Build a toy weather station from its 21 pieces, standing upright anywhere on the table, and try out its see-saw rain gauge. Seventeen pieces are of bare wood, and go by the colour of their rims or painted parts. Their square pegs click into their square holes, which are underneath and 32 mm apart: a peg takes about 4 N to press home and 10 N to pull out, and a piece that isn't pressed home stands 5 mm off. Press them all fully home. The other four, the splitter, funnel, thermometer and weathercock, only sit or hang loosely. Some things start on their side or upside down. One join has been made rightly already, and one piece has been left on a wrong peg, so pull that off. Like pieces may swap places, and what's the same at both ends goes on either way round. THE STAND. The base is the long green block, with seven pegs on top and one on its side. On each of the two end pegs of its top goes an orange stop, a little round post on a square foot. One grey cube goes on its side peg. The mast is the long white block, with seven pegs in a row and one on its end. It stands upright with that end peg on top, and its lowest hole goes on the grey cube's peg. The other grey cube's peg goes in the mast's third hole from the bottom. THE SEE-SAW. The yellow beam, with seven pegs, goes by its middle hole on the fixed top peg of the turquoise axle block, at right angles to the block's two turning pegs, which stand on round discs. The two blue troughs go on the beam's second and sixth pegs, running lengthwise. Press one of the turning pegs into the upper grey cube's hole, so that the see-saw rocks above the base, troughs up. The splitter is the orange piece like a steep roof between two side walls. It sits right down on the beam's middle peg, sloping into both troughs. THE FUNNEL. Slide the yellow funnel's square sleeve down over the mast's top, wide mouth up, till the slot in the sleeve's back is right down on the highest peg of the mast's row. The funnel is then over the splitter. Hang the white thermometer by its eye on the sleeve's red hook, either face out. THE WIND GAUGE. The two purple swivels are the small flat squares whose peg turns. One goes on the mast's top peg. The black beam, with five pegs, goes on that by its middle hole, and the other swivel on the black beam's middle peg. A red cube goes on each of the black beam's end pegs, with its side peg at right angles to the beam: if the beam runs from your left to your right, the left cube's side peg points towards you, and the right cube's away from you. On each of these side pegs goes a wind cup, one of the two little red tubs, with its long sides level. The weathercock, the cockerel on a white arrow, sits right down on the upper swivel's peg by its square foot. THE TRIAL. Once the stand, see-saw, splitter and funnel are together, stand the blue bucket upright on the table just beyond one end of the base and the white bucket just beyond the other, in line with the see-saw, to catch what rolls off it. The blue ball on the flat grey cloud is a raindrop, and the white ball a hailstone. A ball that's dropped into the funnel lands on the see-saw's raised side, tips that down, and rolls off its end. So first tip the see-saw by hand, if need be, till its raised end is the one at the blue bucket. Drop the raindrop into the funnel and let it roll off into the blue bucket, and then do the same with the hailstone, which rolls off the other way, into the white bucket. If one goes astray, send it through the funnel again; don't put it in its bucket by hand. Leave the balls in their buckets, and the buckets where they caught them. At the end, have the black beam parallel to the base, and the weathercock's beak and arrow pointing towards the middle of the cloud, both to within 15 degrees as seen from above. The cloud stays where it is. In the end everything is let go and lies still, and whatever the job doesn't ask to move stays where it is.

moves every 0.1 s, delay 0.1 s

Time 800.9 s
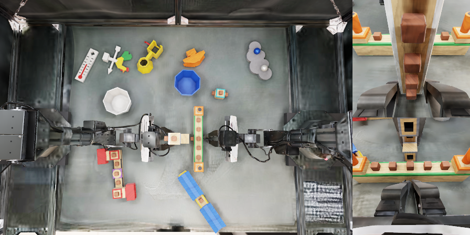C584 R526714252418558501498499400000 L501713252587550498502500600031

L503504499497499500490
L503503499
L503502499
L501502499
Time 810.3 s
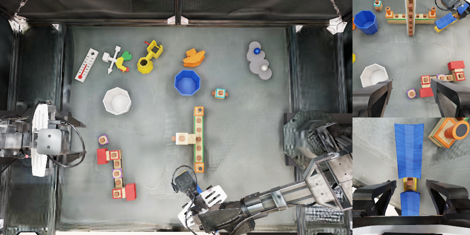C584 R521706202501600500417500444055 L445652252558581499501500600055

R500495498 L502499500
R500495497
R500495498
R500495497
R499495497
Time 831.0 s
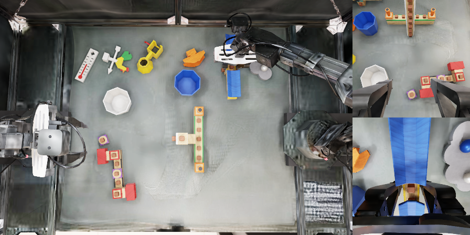C584 R551708315500600500400500501031 L446652252558581499502500600055

R494464506503500503490
R497480501502499501490
R500497498500499500490
R499505499
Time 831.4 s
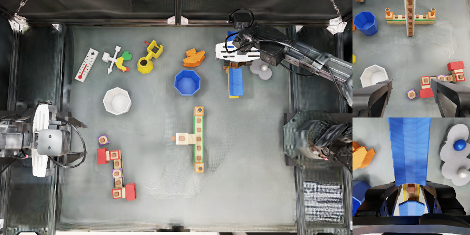C584 R550702315499600500400499501031 L446652252558581499502500600055

R499509499
R499506500
R499503499
hold
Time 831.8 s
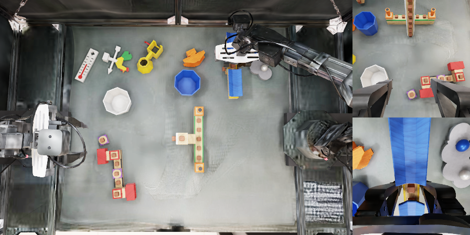C584 R551705315499600500400499500031 L446652252558581499502500600055

hold
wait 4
R499502500
R498504500501501500490
R498507499
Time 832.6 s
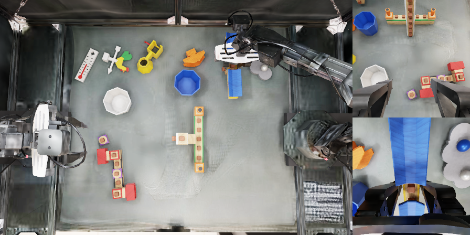C584 R550705315499600500400499500031 L446652252558581499502500600055

R498508499
R500508499
R500508500
R501505500
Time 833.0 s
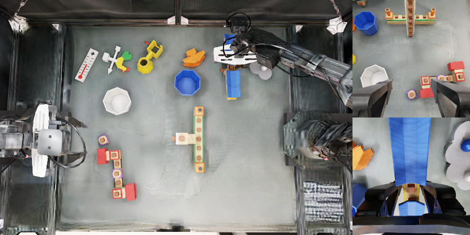C584 R550707315499600501400499500031 L446652252558581499502500600055

R501503500
hold
hold
hold
R501501500501501499525
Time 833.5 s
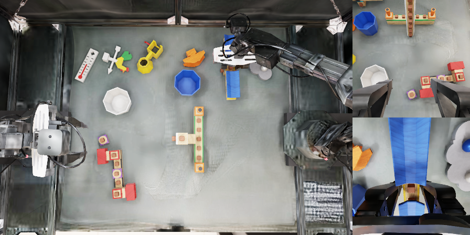C584 R550708315499600501400499500031 L446652252558581499502500600055

R501500500501501499525
R500500500500500500518
hold
hold
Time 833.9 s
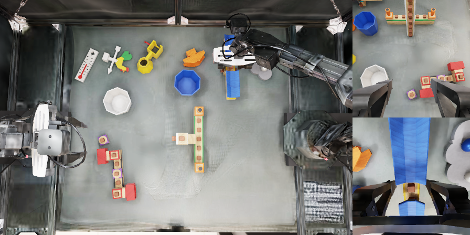C584 R550708315499600501400499501055 L446652252558581499502500600055

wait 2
R498490504502500501500
R494480506503500503500
R494470506503500503500
R495465506502500502500
R497467504
